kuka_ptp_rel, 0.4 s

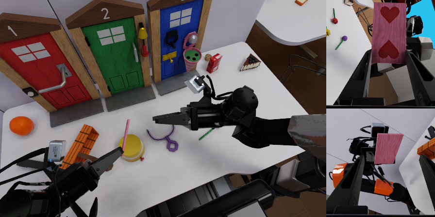R joints 40 97 -41 -65 36 66, 248 17 281, 24 97 8, 51 -5 -86, 67. L joints -16 72 -24 -50 -53 -65, 210 130 262, 35 -94 2, -43 -14 89, 44. Camera 66 70 677, 46 -16 -88, -34 -94 0

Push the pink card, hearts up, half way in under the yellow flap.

R: PTP_REL {A1 -10.44, A2 -1.43, A3 -5.57, A4 22.84, A5 21.09, A6 -31.02}
R: GRIP(67.3)
L: PTP_REL {A1 1.23, A2 1.56, A3 -8.07, A4 25.19, A5 -4.44, A6 32.50}
L: GRIP(0.0)
